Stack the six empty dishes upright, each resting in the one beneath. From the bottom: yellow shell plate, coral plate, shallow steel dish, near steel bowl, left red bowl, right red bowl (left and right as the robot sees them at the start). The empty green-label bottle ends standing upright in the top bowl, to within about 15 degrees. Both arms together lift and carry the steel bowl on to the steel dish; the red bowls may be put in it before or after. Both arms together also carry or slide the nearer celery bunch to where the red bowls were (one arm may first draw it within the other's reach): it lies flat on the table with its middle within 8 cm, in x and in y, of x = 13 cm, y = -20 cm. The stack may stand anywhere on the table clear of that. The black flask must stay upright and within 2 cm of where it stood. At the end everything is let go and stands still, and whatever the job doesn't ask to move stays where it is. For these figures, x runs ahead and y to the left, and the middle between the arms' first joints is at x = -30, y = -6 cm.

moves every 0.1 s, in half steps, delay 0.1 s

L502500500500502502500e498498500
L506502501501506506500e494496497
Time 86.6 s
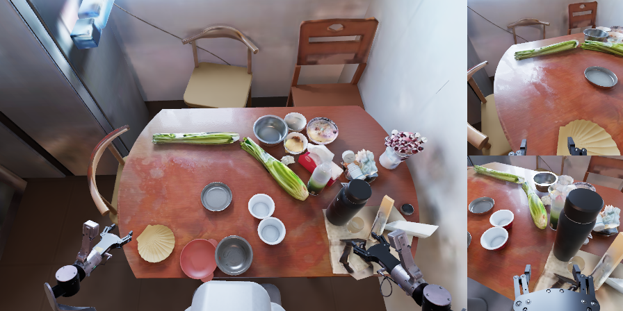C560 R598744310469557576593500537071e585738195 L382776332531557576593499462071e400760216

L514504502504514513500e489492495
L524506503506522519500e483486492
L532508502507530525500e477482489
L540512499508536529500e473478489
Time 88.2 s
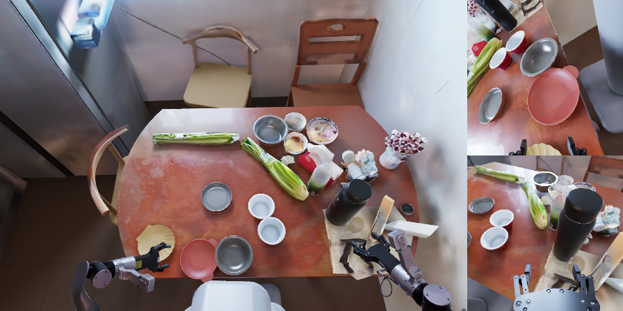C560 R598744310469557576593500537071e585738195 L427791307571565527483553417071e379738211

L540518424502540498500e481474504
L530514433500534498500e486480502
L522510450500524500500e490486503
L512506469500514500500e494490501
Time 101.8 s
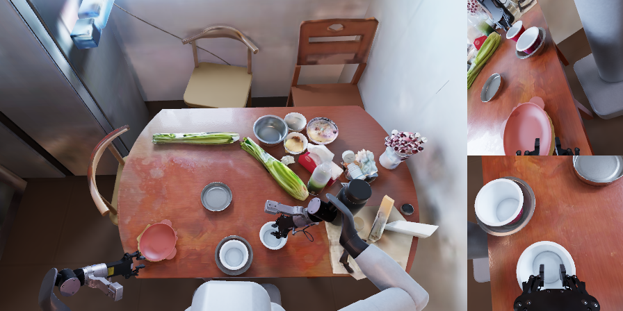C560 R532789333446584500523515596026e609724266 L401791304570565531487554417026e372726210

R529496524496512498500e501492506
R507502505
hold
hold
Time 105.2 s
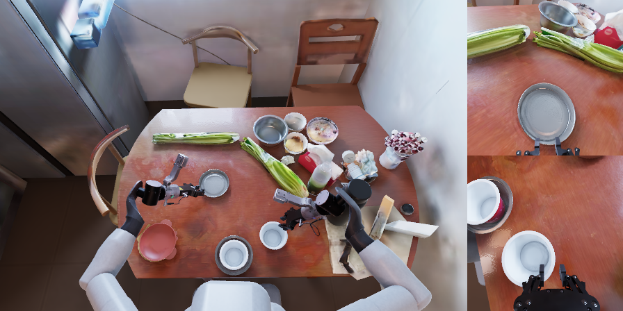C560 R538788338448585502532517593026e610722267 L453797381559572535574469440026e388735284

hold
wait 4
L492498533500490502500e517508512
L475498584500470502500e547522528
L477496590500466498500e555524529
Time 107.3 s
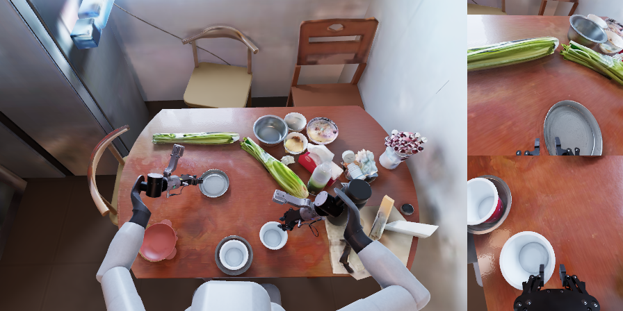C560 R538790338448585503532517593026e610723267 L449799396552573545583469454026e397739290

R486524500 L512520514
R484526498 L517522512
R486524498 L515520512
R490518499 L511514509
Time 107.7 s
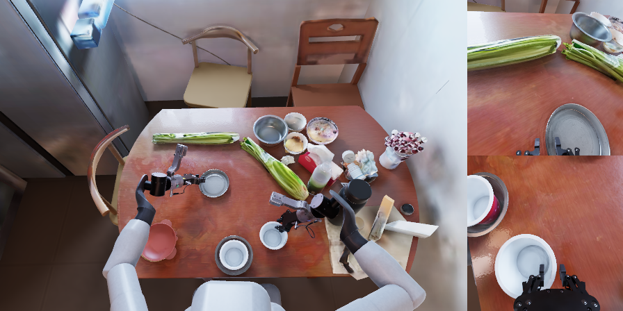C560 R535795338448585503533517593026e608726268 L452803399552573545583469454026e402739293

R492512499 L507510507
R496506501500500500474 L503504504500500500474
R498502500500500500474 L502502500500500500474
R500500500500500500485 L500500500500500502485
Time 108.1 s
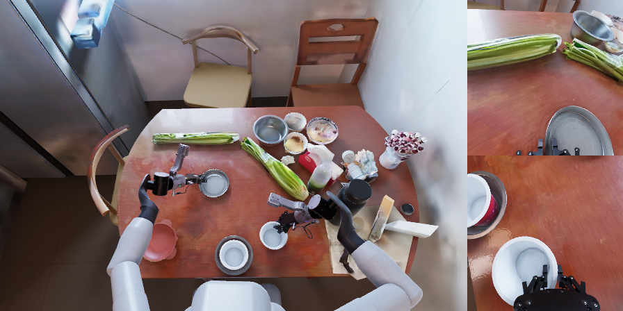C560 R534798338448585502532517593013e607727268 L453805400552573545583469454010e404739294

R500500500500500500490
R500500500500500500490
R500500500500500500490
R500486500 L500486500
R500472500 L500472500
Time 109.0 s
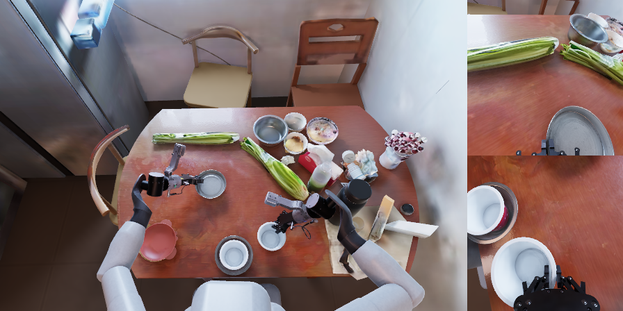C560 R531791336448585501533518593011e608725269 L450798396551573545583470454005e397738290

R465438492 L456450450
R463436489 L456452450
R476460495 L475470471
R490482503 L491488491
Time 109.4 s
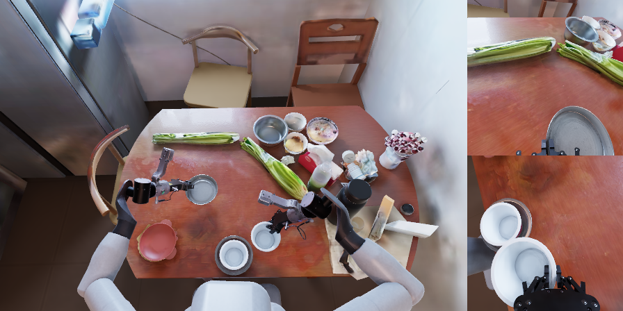C560 R524779333448586502533518593011e608724270 L440788385551573545583470454005e385737280

R500494504
R500496504
R500496502
R500496502
R500496502
hold
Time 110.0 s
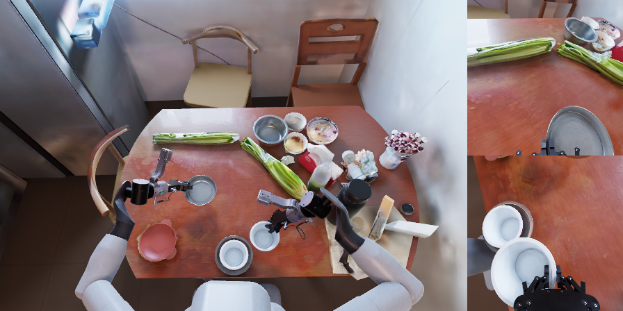C560 R523777333448585502532517593011e608724271 L440787384551573545583470454005e384737279

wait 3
L491504495500502498496e493496495
L464510481502504498496e475488477
L425524458506508501496e451474454
L396530429506514501496e434460431
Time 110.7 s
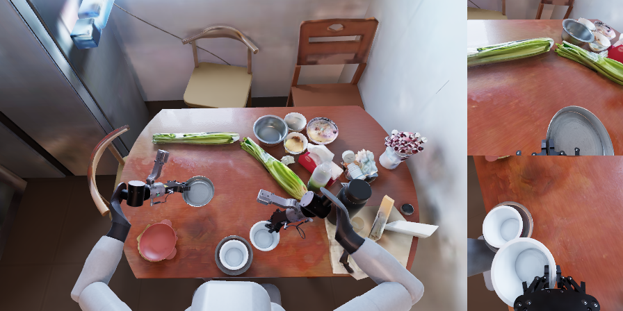C560 R523777333448585502532517593011e608724271 L436787382555571545581469451005e380735275

L380534396504520502496e429446419
L377530370499526506496e434432413
L385526353495530507496e444426416
L399516352493530507496e459426426
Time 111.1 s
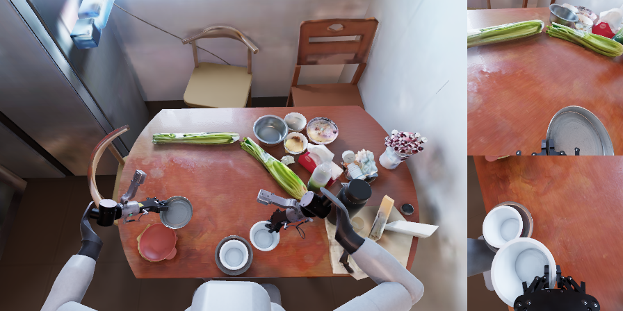C560 R523777333448585502532517593011e608724271 L414792360562570537571470437005e368724260

L421512371491524505496e473438442
L450508415492514503496e484460466
L478506463496506503496e496484487
L497502492
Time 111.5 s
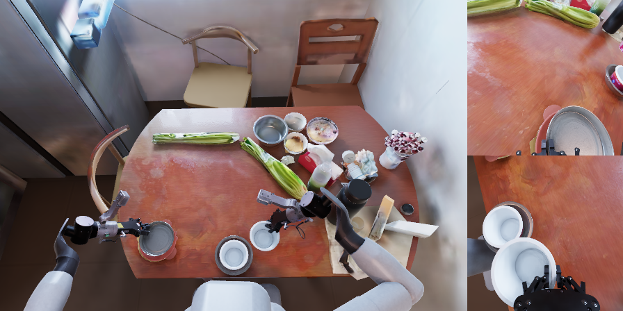C560 R523777333448585502532517593011e608724271 L401793339564572525563469429005e363713250

hold
hold
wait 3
R488500499500498502490e497500506
R456498495500494504490e489500523
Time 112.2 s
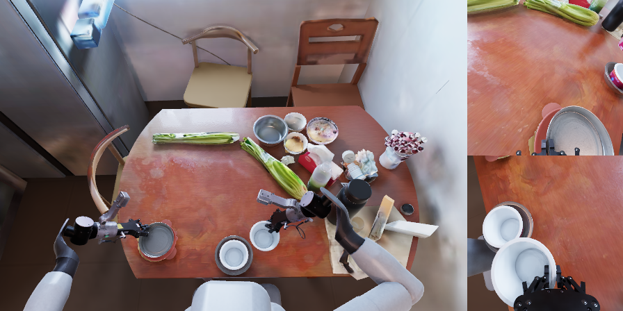C560 R522777333448585502532517593011e607724272 L401793338564573524562469428005e362713250

R417498486501490506490e479500542
R391498472501486506490e469496557
R384500459500482502490e462488566
R395504453500482498490e459480569
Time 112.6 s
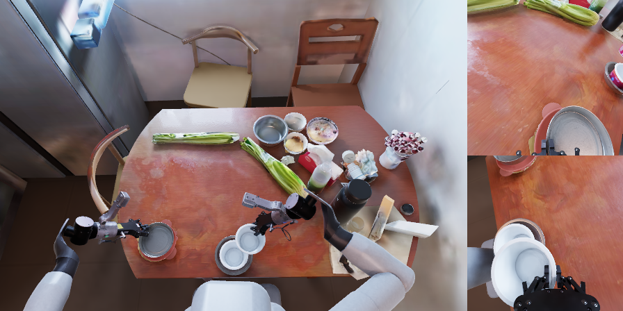C560 R505777329444583499526519595011e603723279 L401793338564573524562469428005e362713250

R417506453501482494490e462474562
R445510459501486490490e468474548
R469508474503492492490e478482530
R489506489e493492511
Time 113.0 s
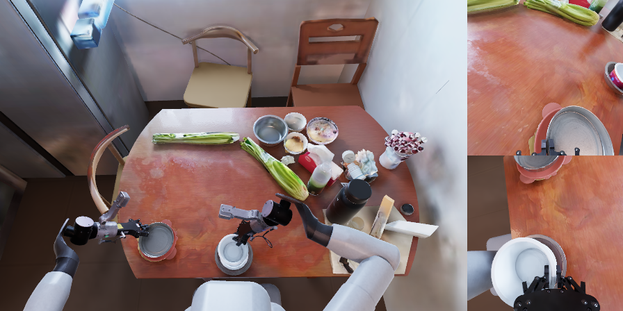C560 R490778321448585493517518597011e596719290 L401793338564573524562469428005e362713250

R498504498
hold
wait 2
R506514501 L494512503
R512522501 L489522505
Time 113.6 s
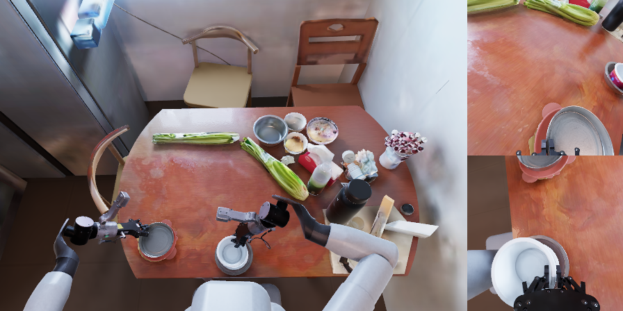C560 R490778320448585493516517597011e595718291 L401793338564573524562469428005e362713250

R512522499 L492520503
R506524497 L498512500
R502530496e500490504 L500508500
R502534496e499488506 L500508498
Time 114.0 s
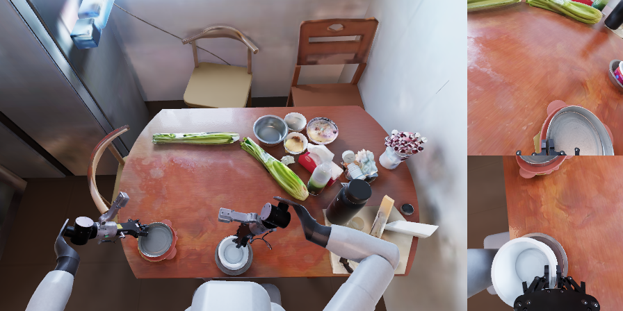C560 R491782320448585494516517597011e596718290 L399796339564573524562470428005e363715251

R506532503 L500508498
R502530502 L502508498
R500528498 L502508498
R500522496 L500510498
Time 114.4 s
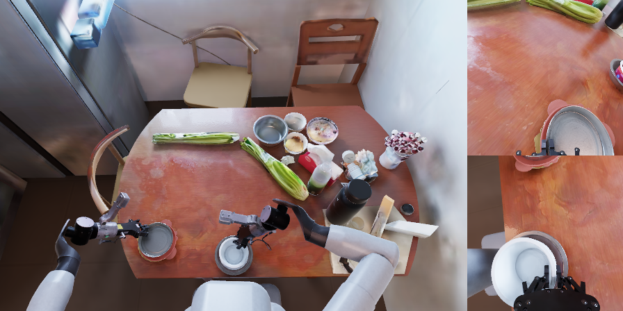C560 R491788321448585494516517597011e596718291 L399797339564573524562469428005e363716251

R500518496 L500512498
R500512498498500500514 L500510498500500500514
R500506498498500500512 L500506500500500500512
R500502498500500500509 L500504500500500500509
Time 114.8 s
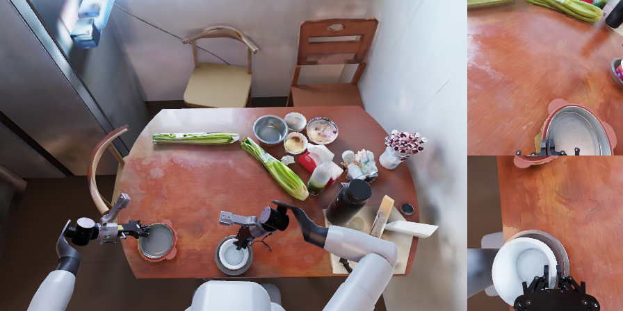C560 R491790321448585493516517597016e595719291 L399799339564573524562469428010e363716251

hold
hold
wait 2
R508486501 L489486495
R516470502 L479472491
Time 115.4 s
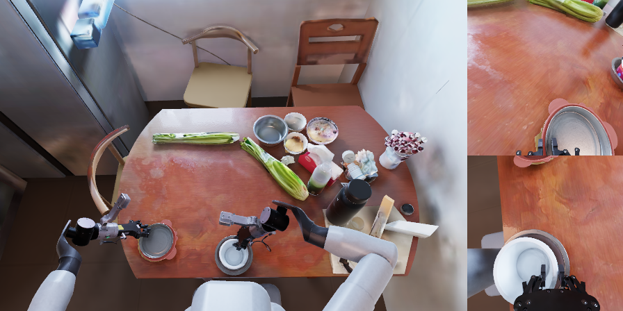C560 R492790320449585493516517597021e596718291 L399799339564573524562469428016e363716251

R527436507500500500505e523454491 L467444488500500498511
R533414508502500500505e528440487 L461422487500500498511
R523442513 L470446496502498500508
R507480507 L492478503
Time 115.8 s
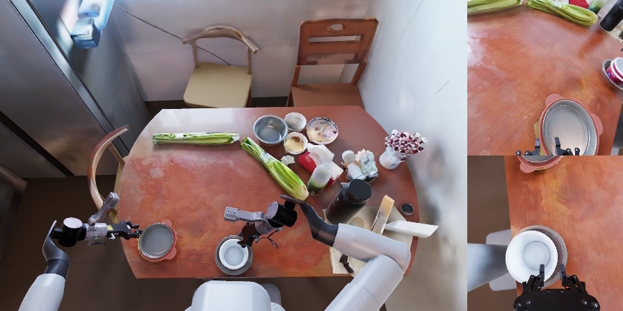C560 R496779321448585493516518597025e600711289 L392789336564573524562469428026e362710248

L504496500
hold
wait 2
R499500496498500502500e502502498
R493500489491506507500e505512491
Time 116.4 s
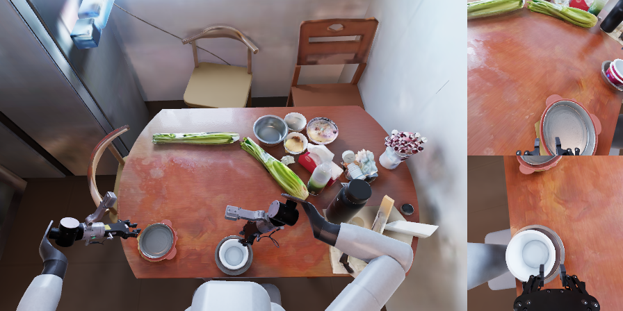C560 R497778321448585493516517597026e600710288 L392788336564573524562469428027e362709247

R488502484484514514500e510524481
R484504480479520520500e516534470
R487506478475528523500e519540460
R489508478469534524500e522544450
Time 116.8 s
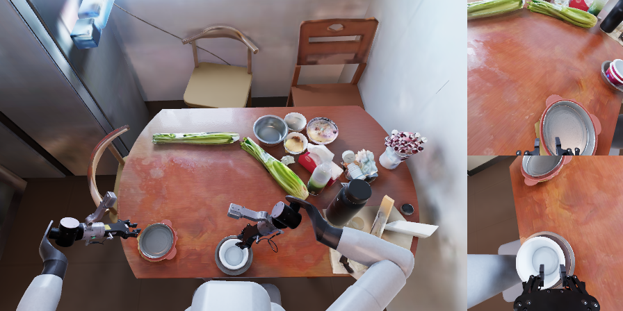C560 R494777317438578490524531592026e602715284 L392787336564573524562469428027e362709247

R498512480465540524500e523542442
R508514485463544522500e524538434
R520520488459546519500e525530431
R529526492458548515500e523522428
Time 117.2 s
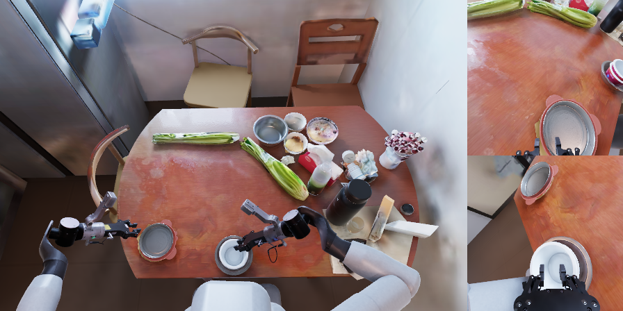C560 R493778314425565491538554575026e606722275 L392787336564573524562469428027e362709247

R541534493459550509500e523512428
R550538490459548505500e523504432
R552542486462542501500e520496438
R552542484464538498500e517492448
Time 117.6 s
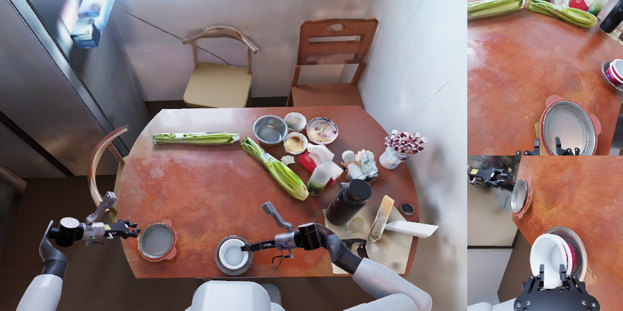C560 R501784313418557502554577535026e611724260 L392787336564573524562469428027e362709247

R549538482468532496500e514488455
R542532483474526497500e510488465
R532526486480518498500e507488475
R521516491488510497500e504492486
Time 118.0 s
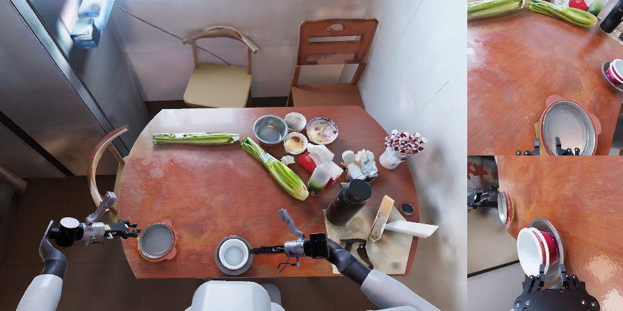C560 R510790310419559507559580506026e614722252 L392787336564573524562469428027e362709247

R510508497496506498500e503496494
R504502500
hold
hold
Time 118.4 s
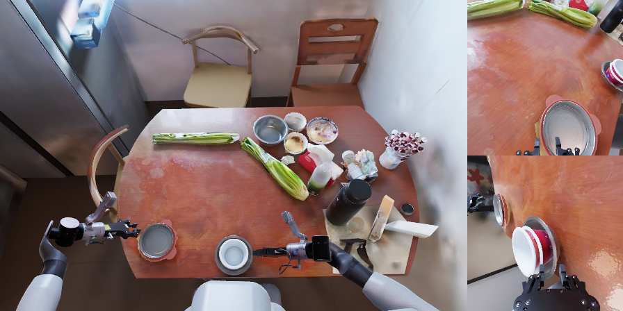C560 R512792309420560508560580501026e614721250 L392787336564573524562469428027e362709247

hold
L508500501e500502500
L527502507502498496500e500502500
L553502511503494488500e500504500
L579504510502492484500e500506500
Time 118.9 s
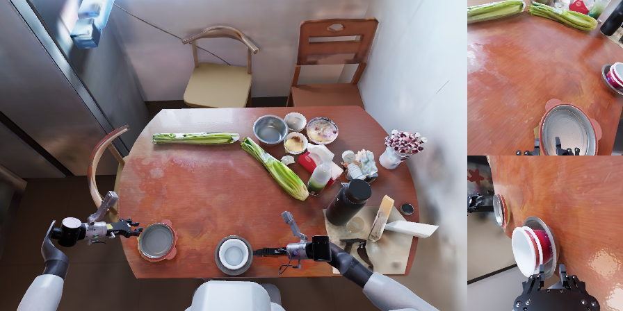C560 R512792309420560508560580501026e614721250 L396787338565571527563469429027e362709247

L600506508500490480500e502508500
L615504502499486476500e502508500
L622506493493482475500e500508498
L627508480485478474500e500510496
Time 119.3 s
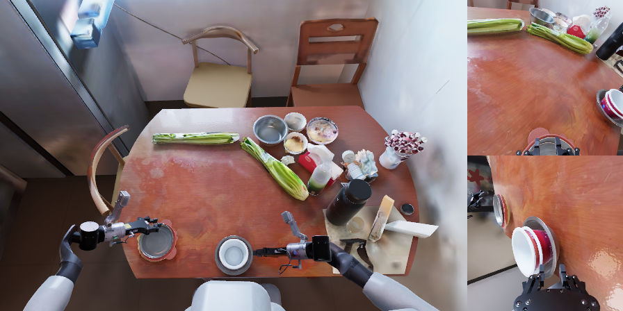C560 R512792309420560508560580501026e614721250 L416787341572560536565460436027e362711247

L627510465477476473500e500510496
L623512449471478474500e500510496
L615516436465478477500e500510496
L608520423460480479500e500510496
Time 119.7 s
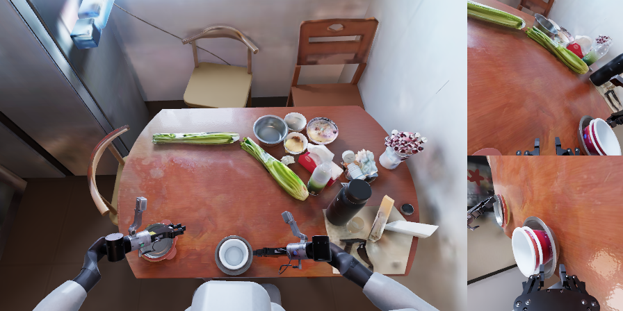C560 R512792309420560508560580501026e614721250 L440788335575552541566438457027e362712246

L600520412458484483500e500508496
L588516406457488487500e501508494
L576512407461492491500e501506494
L561508417467494494500e500506496
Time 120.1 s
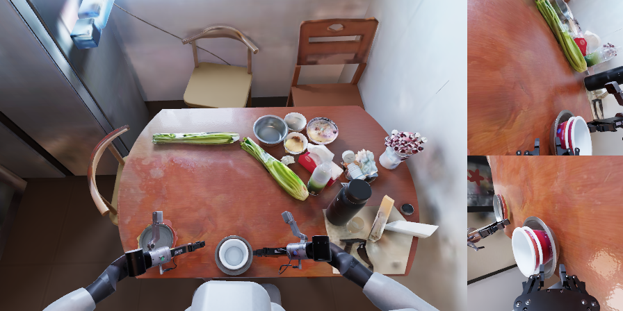C560 R512792309420560508560580501026e614721250 L458791319576556534562423487027e362714245

L545504433474498495500e500504496
L528502457484500496500e500502498
L512500481494500499500e500502500
L505500495
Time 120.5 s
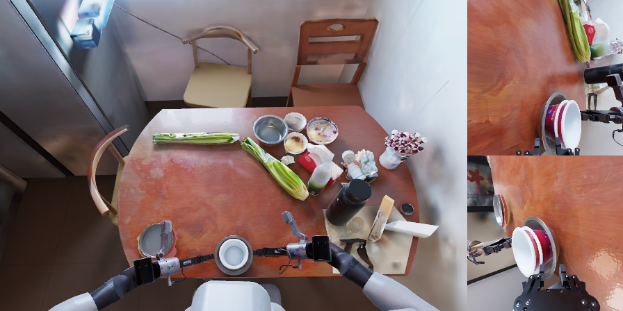C560 R512792309420560508560580501026e614721250 L466792308577558527560420500027e362714245

hold
hold
hold
R496510501 L505510507500500500496
R494518501 L509520511
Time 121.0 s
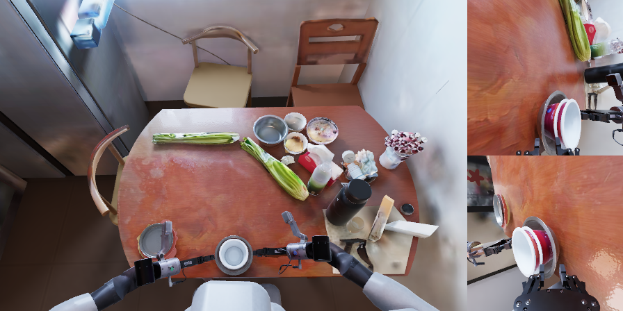C560 R512792309420560508560580501026e614721250 L466792307577558527560420501027e362715245

R490524499 L510526513
R494516497 L505518507
R488514499 L509516505
R482520500 L515520506
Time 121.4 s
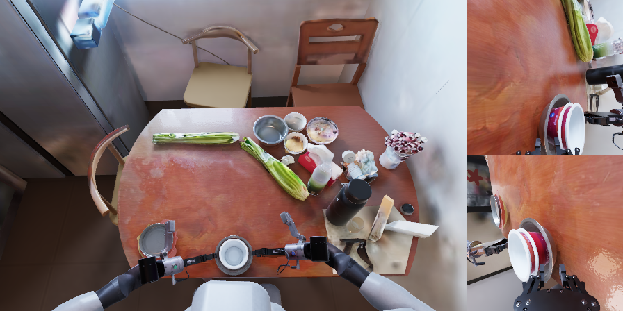C560 R510795309420560508560580501026e613725251 L468796309577558527560420501024e364720246

R478520499 L517518506
R484514500 L513514506
R488508502 L509512505
R494506501498500500474 L504508502500500500477
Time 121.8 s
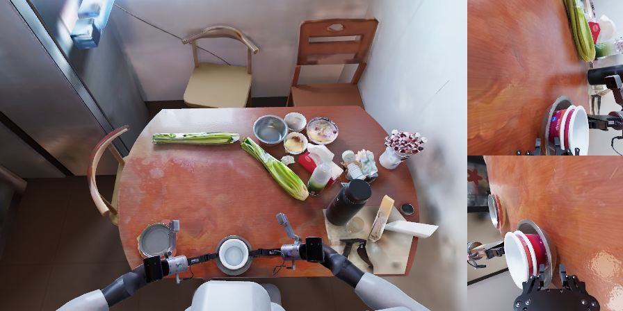C560 R507799309420560508560580501026e611729252 L472798310577558527560420501024e365724247

R496502500500500500474 L500504502500500500477
R498502500500498500485 L498502500500500500488
R500502498500498500495 L498502500500500500492
L498502500500500500492
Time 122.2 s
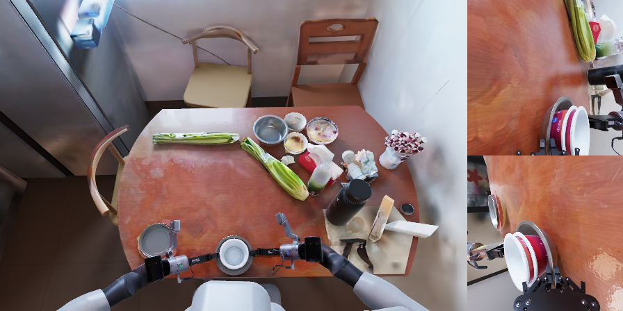C560 R506799310420560508560580501005e611729252 L472799310577558527560420501009e366725248

R500502498498500500496 L498502502500500500492
R500486498 L498486502
R500470498 L498470502
R475458507 L473456509
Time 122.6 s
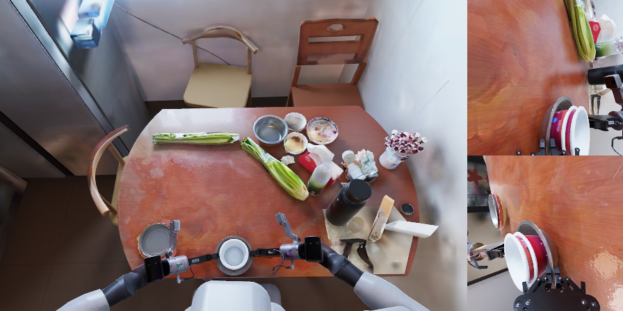C560 R506797309420560507560580500005e611730252 L472798310577558527560420501009e365723247

R448454514 L446452515
R435452518 L433452520
R435452518 L433452520
R433452518 L433452520
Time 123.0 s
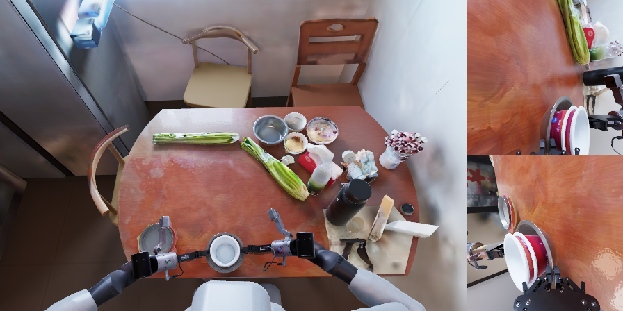C560 R497789311420560507560580500005e608733256 L462789312577558526560420501009e362713245

R434452516 L431452520
R460470511 L458470513
R487488506 L485488508
L498498504
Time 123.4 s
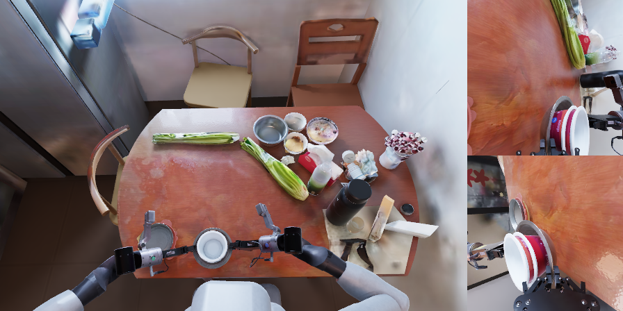C560 R487782313420560507560580500005e603739262 L452782314577558527560420501009e361703242

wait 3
R488500502 L487500504
R477502505 L475502507
R471502506 L469502508
R471502506 L469502508
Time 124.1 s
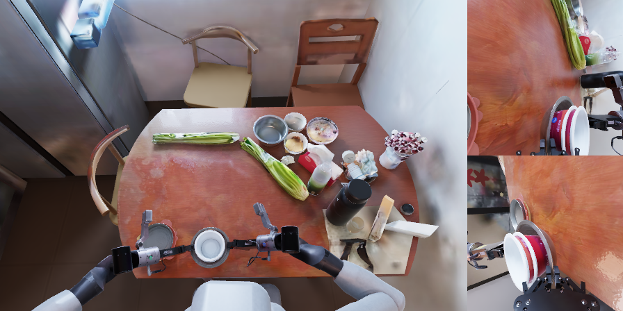C560 R484782314420560507560580500005e601740263 L449782315577558527560420501009e361702241

R479502503 L477502505
R479502503 L477502505
R473502505 L473502507
R471502506e469530506 L469502508
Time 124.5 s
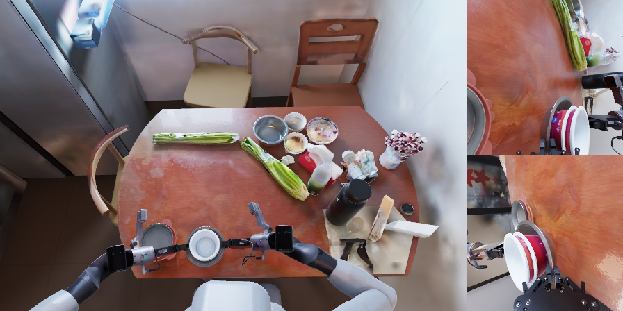C560 R479782315420560507560580500005e598744266 L444782316577558527560420501009e361700241

R471502506e469530506 L469502508
R479502503 L477502505
R479502505 L477502505
R475502505 L473502507
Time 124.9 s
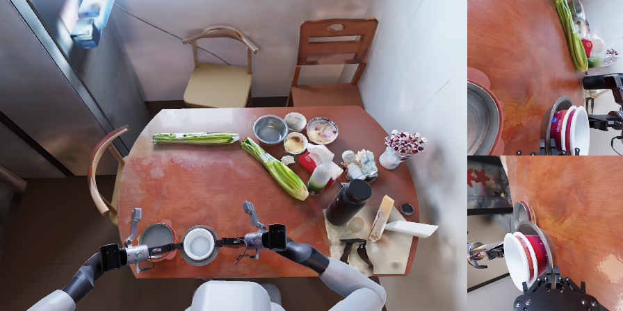C560 R474782316420560507560580501005e592748268 L439782317577558527560420501009e361699240

R471502506 L469502508
R471502506 L469502508
R479502505e474520501 L477500507
R479502505e474520501 L477500507
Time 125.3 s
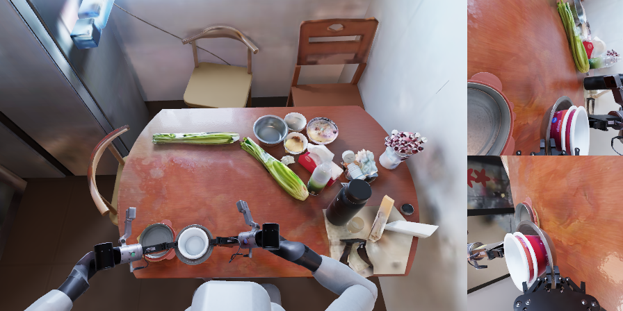C560 R468782317420560507560580501005e588751270 L434783318577558527560420501009e361698240

R473502505 L473502507
R471502506 L469502508
R471502506 L469500508
R479502505 L477500507
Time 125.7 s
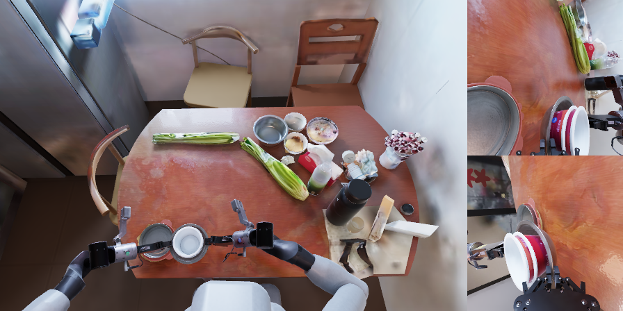C560 R463783318420560507560580501005e582754271 L429783319577558527560420501009e361698240

R479502505 L477500507
R475502505e469516502 L473502507
R473504507e466518502 L471502508
R471504506 L471502508
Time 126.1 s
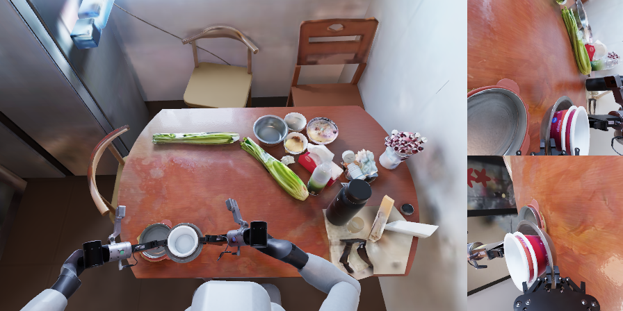C560 R458783319420560507560580501005e578756273 L424783320577558527560420501009e361698240

R479502505 L479500507
R479502505 L479500507
R475502505 L475500507
R473502507 L471500508
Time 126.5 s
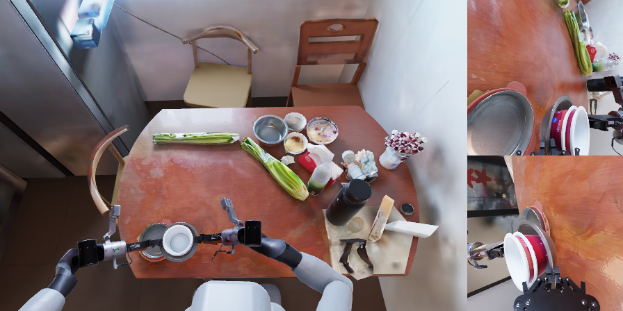C560 R453783320420560507560580501005e573758274 L419784321577558527560420501009e361698240

R473504507 L471500508
R479504505 L479500507
R479504505 L477502507
R475502505 L473500509
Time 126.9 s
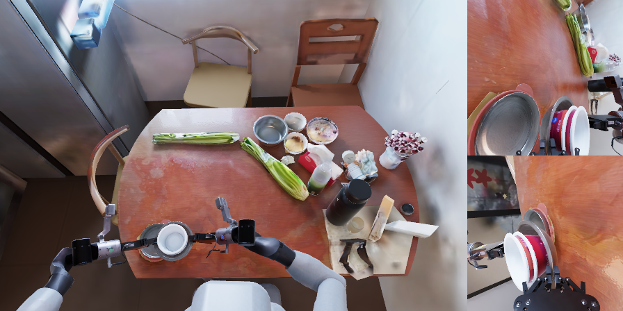C560 R448784321420560507560580501005e568759276 L414784322577558527560420501009e361699240

R473502507 L471500508
R473504507 L471500508
R479504505e476506501 L479500507
R479504505e476506501 L477500507
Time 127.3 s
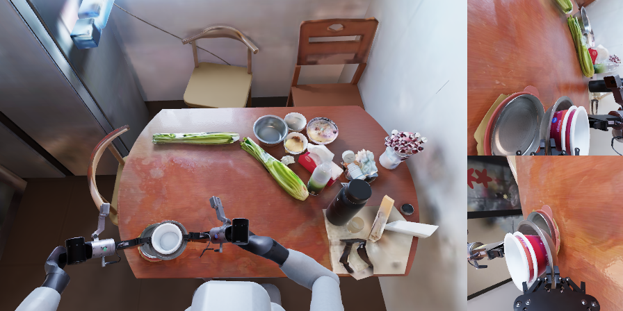C560 R443784322420560507560580501005e563759278 L408784323577558527560420501009e361700241

R475504505 L475500507
R473504507 L471502508
R473504507 L470500510
R479502505 L479500507
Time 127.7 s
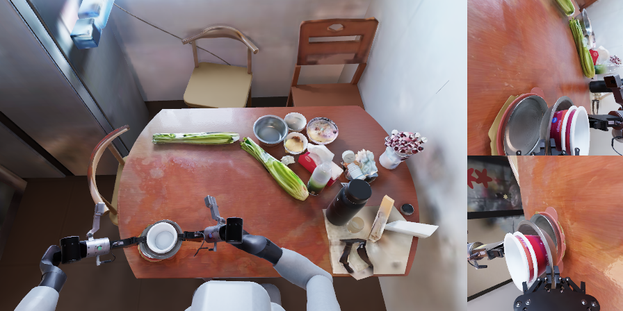C560 R438784323420560507560580501005e558760279 L403785324577558527560420501009e361702242

R481508506 L479504507
R477514505 L477510507
R475516505 L475512509
R475516505 L473512509
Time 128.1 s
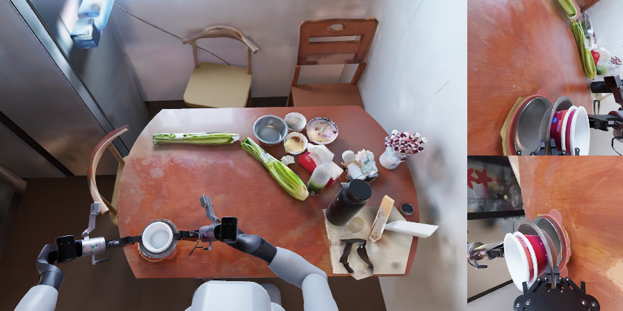C560 R433786324420560507560580501005e554760280 L399786325577558527560420501009e361704243

R483512504 L481508508
R485516504e494490515 L483512506
R483520504e494490515 L481518506
R485522504 L483520506
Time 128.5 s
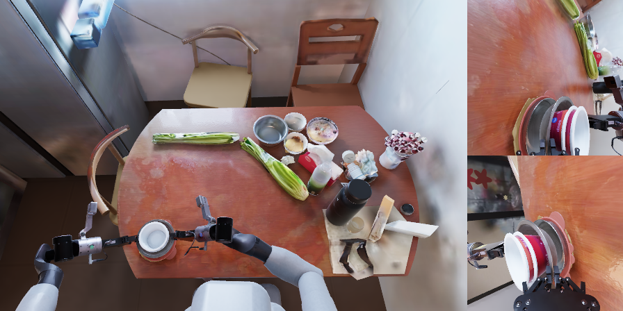C560 R430788325420559507560580500005e551759282 L395789326577558527560420501009e361707244

R490524503 L487520504
R494526501 L492522503
R498516500500500498516 L496514501500500500514
R500508498500500498516 L498504500500500500513
